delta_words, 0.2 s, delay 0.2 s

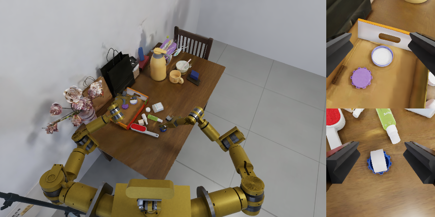R 13 1240 683, -42 81 40, 68 -1 73, 64. L -261 1175 909, 11 64 76, 99 0 -14, 78. Camera 1334, 1 83 55, 100 -1 0

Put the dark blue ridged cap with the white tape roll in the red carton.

R right 49 up 9 near 12 tipnear 5 cw 6 tipright 1 open 1 L right 0 open 2
